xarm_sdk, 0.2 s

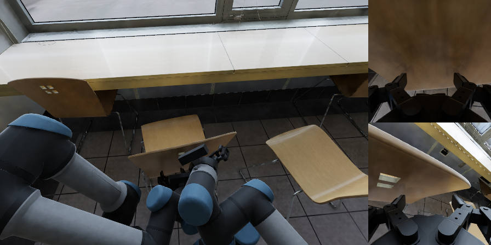R 228 -157 36, 77 -32 -55, 6 -82 57, 85. L 251 4 -150, 84 25 -48, 17 -97 -20, 85. Camera -90 -42 600, 65 -4 -76, -8 -100 -2
right.set_servo_cartesian([227.6, -157.3, 36.4, 134.2, -38.0, 36.4])
right.set_gripper_position(850)
left.set_servo_cartesian([250.5, 3.6, -150.4, -157.6, -58.4, -9.4])
left.set_gripper_position(849)

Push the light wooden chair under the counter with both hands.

right.set_servo_cartesian([248.2, -151.6, 36.0, 135.3, -38.8, 36.3])
left.set_servo_cartesian([269.5, 10.4, -150.5, -157.1, -58.1, -10.0])
left.set_gripper_position(850)
